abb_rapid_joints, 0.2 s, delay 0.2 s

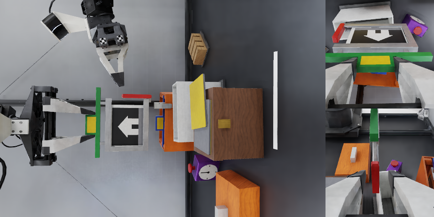R joints -38 -3 42 -60 -41 42, 171 -45 230, 3 98 -21, 100 -2 3, 25. L joints 21 20 -36 1 106 112, 168 46 295, 2 1 -100, -1 100 1, 40. Camera -297 11 227, 98 1 -17, -17 0 -98
T_ROB_R: MoveAbsJ [-37.6,-3.4,41.8,-60.3,-40.6,42.3], vmax, fine, tool0;
T_ROB_R: g_MoveTo 25.2;
T_ROB_L: MoveAbsJ [21.2,20.4,-36.2,1.5,105.9,111.6], vmax, fine, tool0;
T_ROB_L: g_MoveTo 39.8;

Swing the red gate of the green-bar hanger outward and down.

T_ROB_R: MoveAbsJ [-37.1,-3.4,41.4,-60.2,-40.7,42.7], vmax, fine, tool0;
T_ROB_R: g_MoveTo 24.4;
T_ROB_L: MoveAbsJ [21.4,19.0,-35.4,1.4,105.8,112.3], vmax, fine, tool0;
T_ROB_L: g_MoveTo 0.0;
